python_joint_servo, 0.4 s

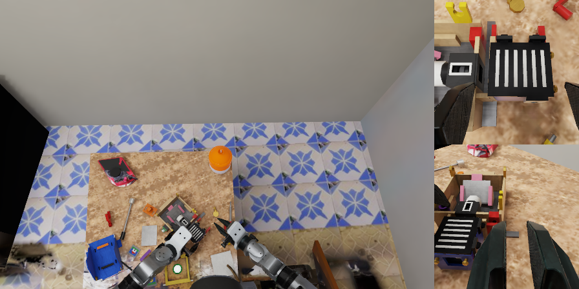R joints -19 -41 44 -10 37 2 2, 284 -12 106, 65 72 -25, 74 -67 -1, 14. L joints -13 54 -26 -32 -46 48 -2, 246 84 68, 50 -50 -70, -71 -71 0, 67. Camera 73 13 1146, 44 -3 -90, -3 -100 2
right.servo_j([-0.333, -0.721, 0.768, -0.182, 0.641, 0.027, 0.032])
right.gripper.move(0.014)
left.servo_j([-0.235, 0.950, -0.453, -0.561, -0.803, 0.841, -0.031])
left.gripper.move(0.067)

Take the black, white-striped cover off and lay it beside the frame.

right.gripper.move(0.013)
left.servo_j([-0.271, 0.907, -0.496, -0.514, -0.774, 0.839, -0.026])
left.gripper.move(0.068)
